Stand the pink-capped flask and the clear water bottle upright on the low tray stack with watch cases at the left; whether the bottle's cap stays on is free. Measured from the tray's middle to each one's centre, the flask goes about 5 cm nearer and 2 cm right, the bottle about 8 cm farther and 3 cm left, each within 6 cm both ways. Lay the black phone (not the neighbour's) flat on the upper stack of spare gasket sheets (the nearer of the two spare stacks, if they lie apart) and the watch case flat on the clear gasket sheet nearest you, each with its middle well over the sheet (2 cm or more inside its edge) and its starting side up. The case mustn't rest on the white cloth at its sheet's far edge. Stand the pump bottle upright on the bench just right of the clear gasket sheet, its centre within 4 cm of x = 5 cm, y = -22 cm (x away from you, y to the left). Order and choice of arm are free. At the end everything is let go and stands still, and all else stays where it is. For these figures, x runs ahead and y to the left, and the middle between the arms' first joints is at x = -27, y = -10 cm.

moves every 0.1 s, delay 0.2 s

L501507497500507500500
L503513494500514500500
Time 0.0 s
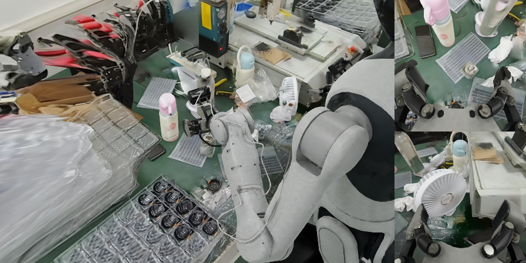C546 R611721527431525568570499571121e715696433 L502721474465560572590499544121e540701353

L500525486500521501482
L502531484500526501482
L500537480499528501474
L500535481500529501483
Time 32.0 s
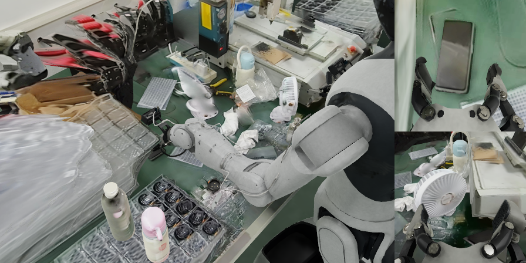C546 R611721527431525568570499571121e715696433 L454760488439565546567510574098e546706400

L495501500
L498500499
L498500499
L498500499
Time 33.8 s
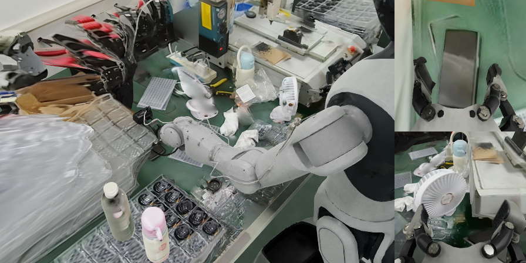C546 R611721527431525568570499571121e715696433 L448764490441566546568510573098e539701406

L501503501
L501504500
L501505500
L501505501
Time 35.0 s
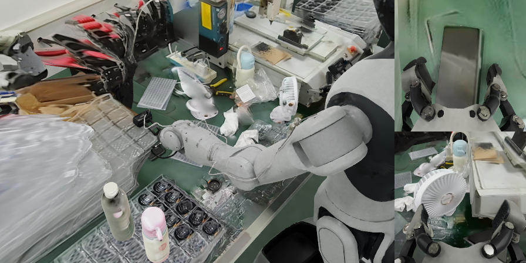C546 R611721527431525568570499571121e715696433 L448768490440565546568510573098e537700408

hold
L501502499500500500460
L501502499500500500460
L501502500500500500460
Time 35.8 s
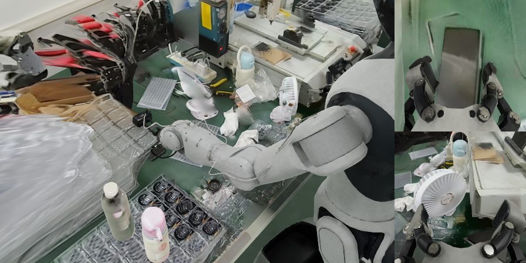C546 R611721527431525568570499571121e715696433 L447767490440565547567510573084e537700407

L502490500
L502484500
L502480502
L500485502
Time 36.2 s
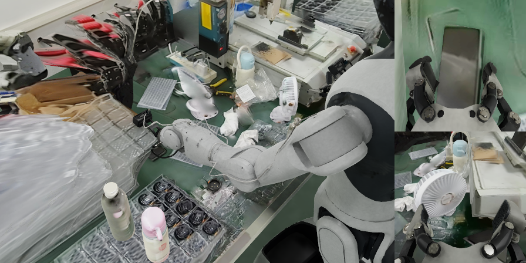C546 R611721527431525568570499571121e715696433 L448767489441567545567510573084e538700407

L499491503
L499495502
L499495503
L498495503
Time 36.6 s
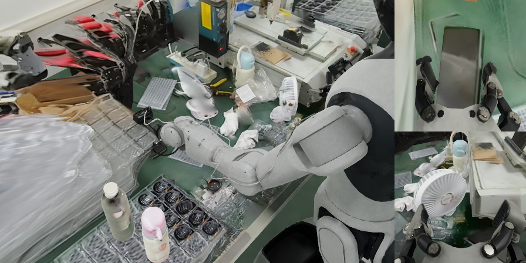C546 R611721527431525568570499571121e715696433 L449763489441567546568510573084e539702405

L498495503
L498495503
L499497502
L500498501
hold
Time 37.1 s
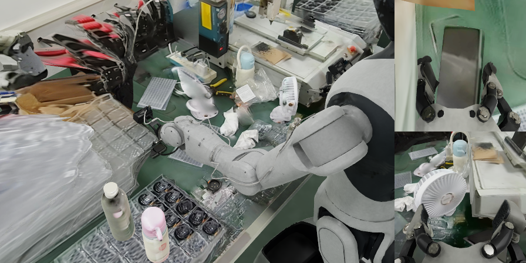C546 R611721527431525568570499571121e715696433 L449762490441566546568510573084e539702405

hold
hold
hold
hold
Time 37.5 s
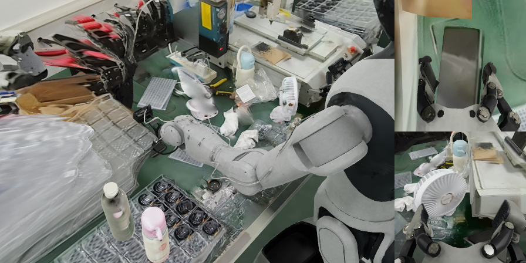C546 R611721527431525568570499571121e715696433 L449762490440566546568510573084e540702405

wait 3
L511498506501506501490
L523496513501511501490
L534495517501516501490
L541494520501519501490
L544495517501521501490
L544496514500522500490
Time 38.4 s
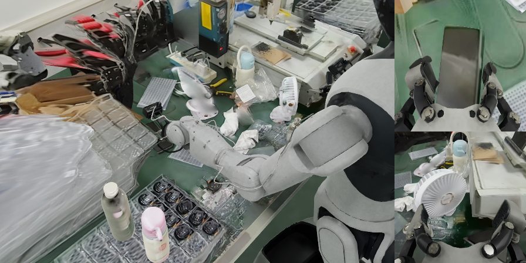C546 R611721527431525568570499571121e715696433 L460760496449564557579510560084e542705401

L541499506500523500490
L539500502500523501490
L535503493499522501490
L534504491500523500490
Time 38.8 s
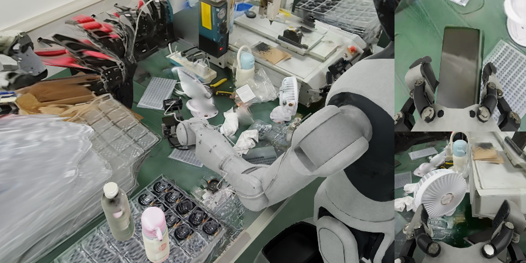C546 R611721527431525568570499571121e715696433 L476759502468564570593509534084e544707395

L530505487499523500490
L528507484498522500490
L523506486499518501490
L518507488499515501490e483492485
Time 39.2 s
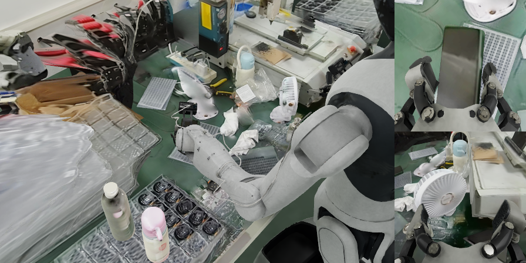C546 R611721527431525568570499571121e715696433 L493761498496565576599510497083e541707386

L511510492499510500490e484492490
L503514494499505500490
L500511497
L499508498
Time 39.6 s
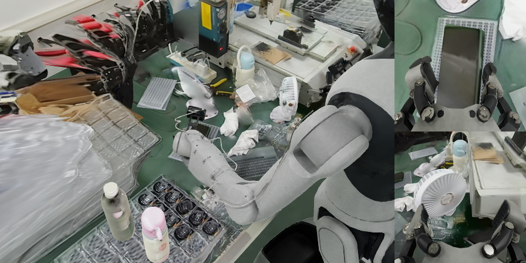C546 R611721527431525568570499571121e715696433 L500764494510565575597510479083e536705382

L498503499
L498501499e494497498
L498501499e494497498
L498501498
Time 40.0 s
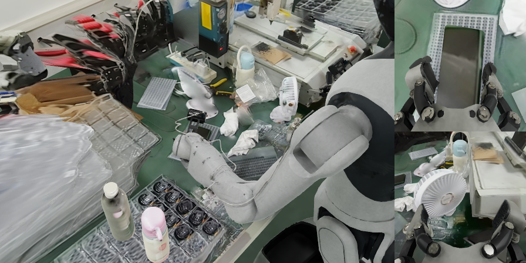C546 R611721527431525568570499571121e715696433 L500767494510565575597510478083e535705382

L498501499
L498501499
L498501499
L499501499
L499501499
L499501499
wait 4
L499500499499500500514
L499500499499500500514
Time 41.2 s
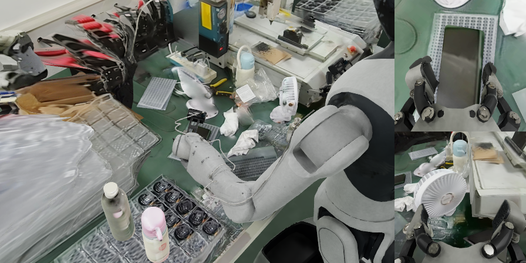C546 R611721527431525568570499571121e715696433 L500767494511565575597510478083e534704382

L500500499500500500512
L502499501
L502499501
L501499501
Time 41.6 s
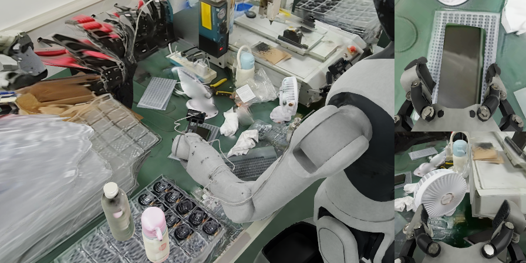C546 R611721527431525568570499571121e715696433 L499767493510566575597510478095e534704382

L501499501
L501499501
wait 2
L502489498
L502479496499501500500
L505481485496502501500
L507487474493503502500
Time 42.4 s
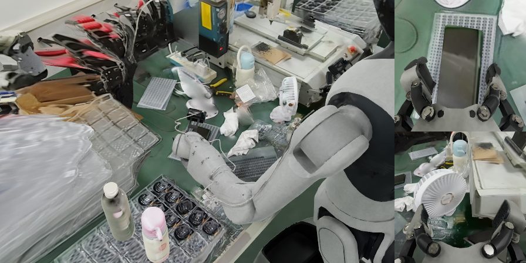C546 R611721527431525568570499571121e715696433 L500764493511566574597509478095e534704380

L514496458489506502500e490490465
L517500449487507502500e485485459
L519504441485508504490
L522502441485509504490
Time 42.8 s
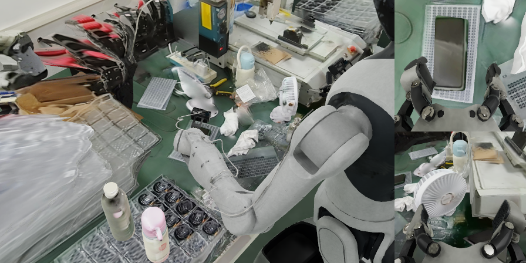C546 R611721527431525568570499571121e715696433 L504760481514574566595508471095e532702370

L521500441485509504482
L518498441486510504487e484470463
L515499448489510503492e482466467
L511501453490509504500
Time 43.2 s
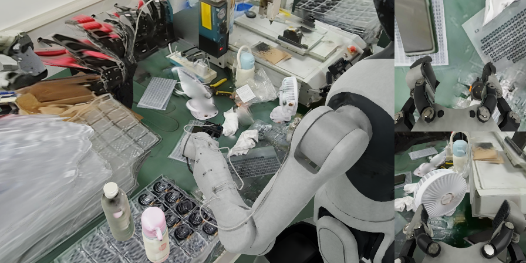C546 R611721527431525568570499571121e715696433 L512760457516587547591505459079e529695355

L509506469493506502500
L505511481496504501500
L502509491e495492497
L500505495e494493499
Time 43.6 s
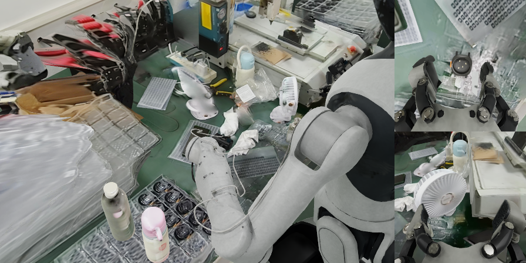C546 R611721527431525568570499571121e715696433 L516761442517592535586503449075e524686346

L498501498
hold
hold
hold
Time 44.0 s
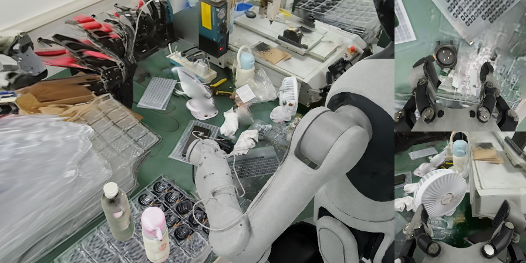C546 R611721527431525568570499571121e715696433 L517762440517592534585503447075e523684345

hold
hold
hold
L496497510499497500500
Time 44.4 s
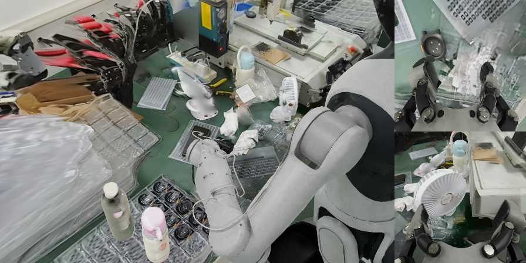C546 R611721527431525568570499571121e715696433 L516762440517593534585503448075e523684345

L491494521499495500500
L488497531501495500500
L486504532501494500500
L490510523501496500500
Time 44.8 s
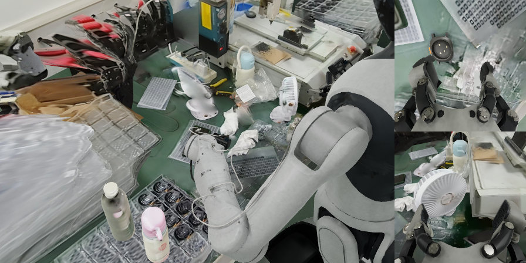C546 R611721527431525568570499571121e715696433 L514761445516593533587502451075e523686349

L493512515e496503514
L498508506e495498506
L498502501
hold
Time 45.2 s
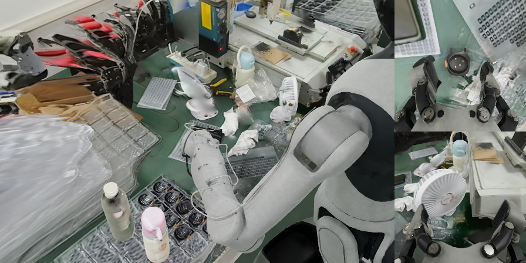C546 R611721527431525568570499571121e715696433 L511765453515593535590503456075e522691357

hold
hold
L500503501
L501505501
L502506501
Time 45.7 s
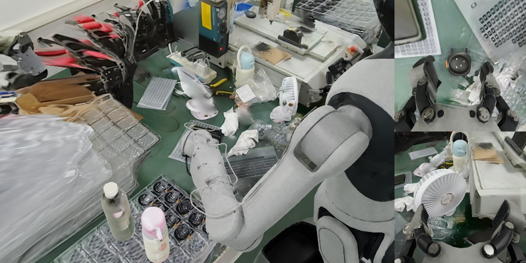C546 R611721527431525568570499571121e715696433 L510765453514593535589503455075e522690357

L502506501
L501506501e497497501
L502505501e496496501
L500504499
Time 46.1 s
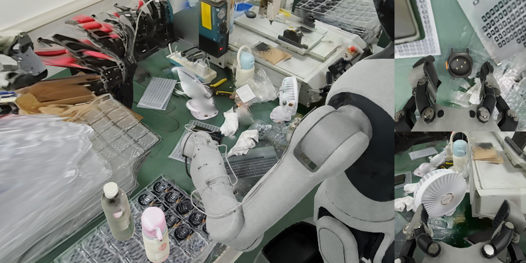C546 R611721527431525568570499571121e715696433 L510767453514593535589503456075e522691358

L500504500
L500504500
L501504500
L500500500
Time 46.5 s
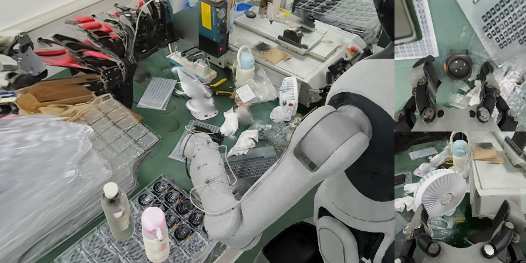C546 R611721527431525568570499571121e715696433 L510769453514593535589503455075e521690358

hold
hold
hold
L501499501500500500485
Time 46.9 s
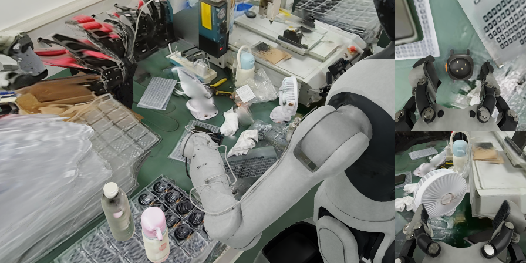C546 R611721527431525568570499571121e715696433 L510769453514593535589503455075e521690358

L500497501500500500485
L500498500501500500460
L501499501501500500460
L500499500500500500460
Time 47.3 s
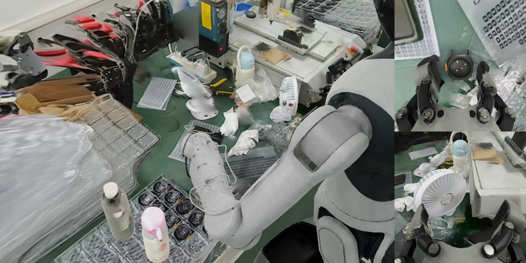C546 R611721527431525568570499571121e715696433 L510768454514593535589503455056e521690358

L501500500500500500460
L501500500500500500460
L501500500500500500460
L501494500
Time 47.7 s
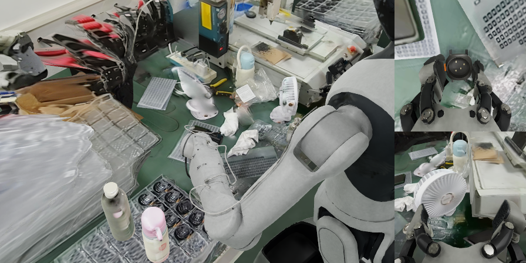C546 R611721527431525568570499571121e715696433 L510768453514593535590503456045e521690358

L500488500
L498484499
L497484497
L498490498e494491496
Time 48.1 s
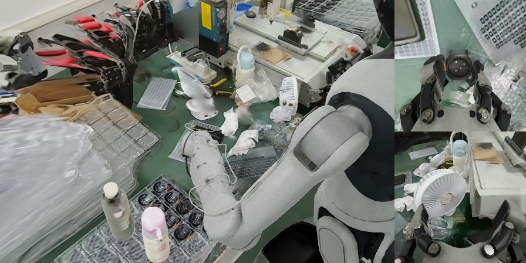C546 R611721527431525568570499571121e715696433 L510765453514593535590503456045e520689357

L499497499e495494498
hold
hold
hold
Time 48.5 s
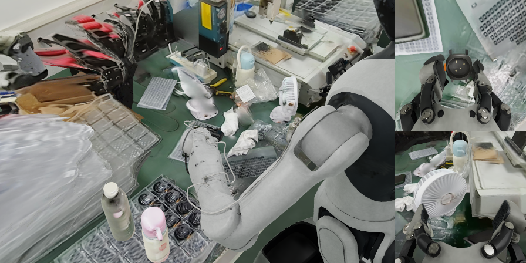C546 R611721527431525568570499571121e715696433 L509762453514593535590503456045e519686356

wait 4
L512497500
L525493500
L546493499
L558493499
L567497502
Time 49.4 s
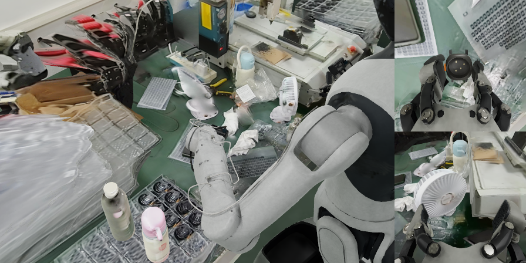C546 R611721527431525568570499571121e715696433 L514761453514593535590504456045e519686355

L569499506
L564504515
L559507522
L542510525
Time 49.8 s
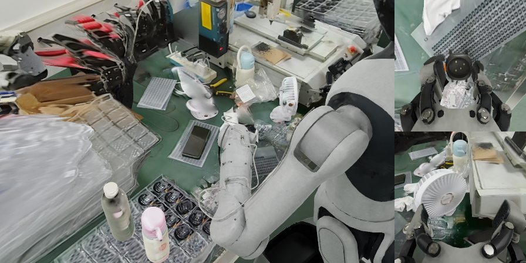C546 R611721527431525568570499571121e715696433 L540759454513593535590504456045e525692355

L527512524
L511514515
L506514508
L501512502
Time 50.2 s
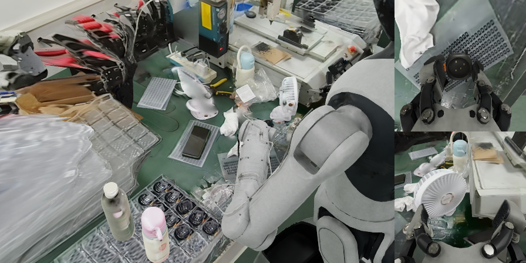C546 R611721527431525568570499571121e715696433 L555763463514592535590503456045e532701364

L501509501
L500505501
L500502500
hold
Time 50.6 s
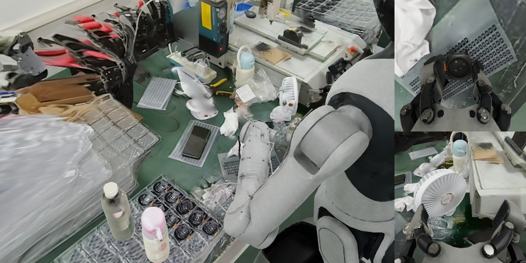C546 R611721527431525568570499571121e715696433 L556767465514593535590503456045e533702366

hold
L500501500500501500522
L500501500500501500522
L499500500500500500519
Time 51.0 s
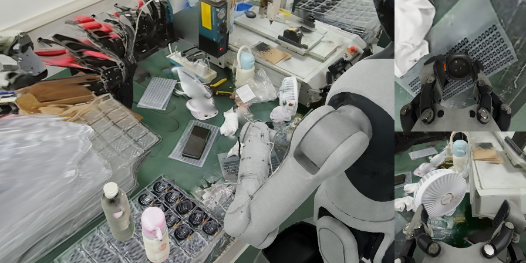C546 R611721527431525568570499571121e715696433 L556767465514593535589503455046e533702366

hold
hold
hold
hold
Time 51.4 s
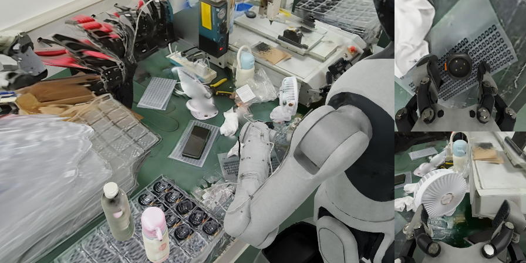C546 R611721527431525568570499571121e715696433 L556767465514593535589503455065e533702366

L500489500
L501478500
L500465502501500500540
L500458502501500500540
L499463503501500501532
L499472502501500501513e482489506
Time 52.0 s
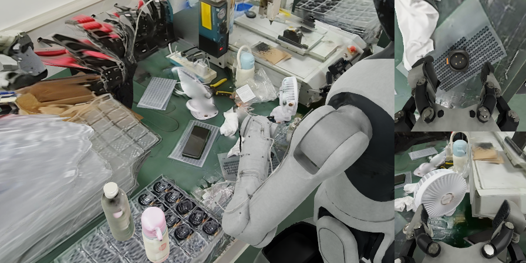C546 R611721527431525568570499571121e715696433 L556758464515593534589502455087e531701366

L500486501501500500505e484489504
L498495501
hold
hold
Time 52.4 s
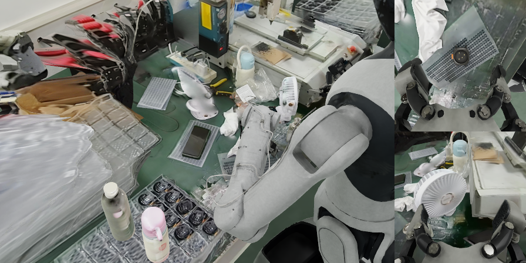C546 R611721527431525568570499571121e715696433 L556749465514593535590503456109e527698368

hold
hold
hold
hold
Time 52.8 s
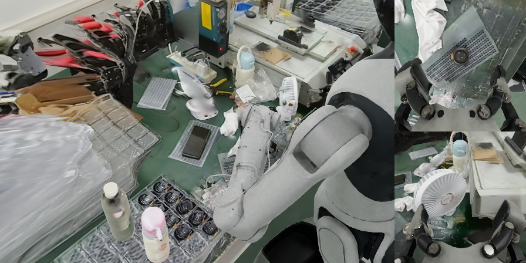C546 R611721527431525568570499571121e715696433 L556749465514593535589503455109e527698368

hold
hold
hold
hold
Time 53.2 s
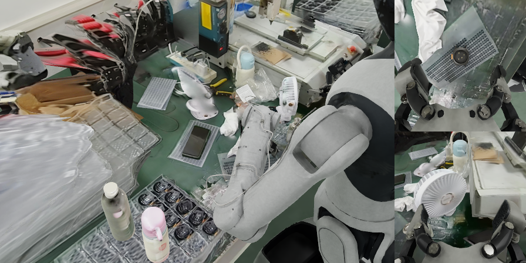C546 R611721527431525568570499571121e715696433 L556749465514593535589503455109e527698368

hold
hold
hold
hold
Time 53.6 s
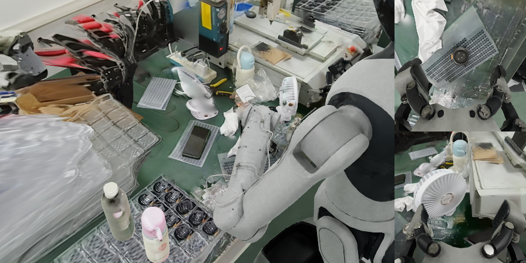C546 R611721527431525568570499571121e715696433 L556749465514593535589503455109e527698368

done
